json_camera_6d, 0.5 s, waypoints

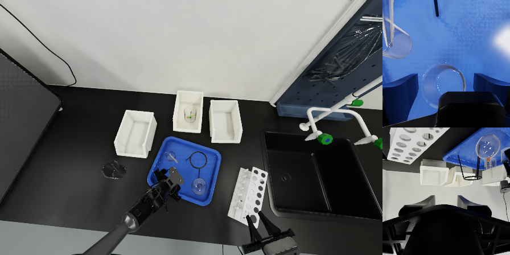R 216 304 473, -23 -60 76, -97 22 -12, 39. L -95 246 695, 23 -3 97, 66 74 -13, 68. Camera 776, 1 -45 -89
{"right": {"position": [0.216, 0.304, 0.473], "rotation": [0.094, 0.768, 0.633, -0.968, 0.220, -0.123], "gripper": 0.039}, "left": {"position": [-0.095, 0.246, 0.695], "rotation": [0.713, -0.674, -0.192, 0.662, 0.738, -0.129], "gripper": 0.068}}

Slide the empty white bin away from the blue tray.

{"right": {"position": [0.216, 0.304, 0.473], "rotation": [0.095, 0.767, 0.634, -0.968, 0.221, -0.122], "gripper": 0.039}, "left": {"position": [-0.095, 0.245, 0.693], "rotation": [0.713, -0.674, -0.192, 0.663, 0.738, -0.129], "gripper": 0.069}}
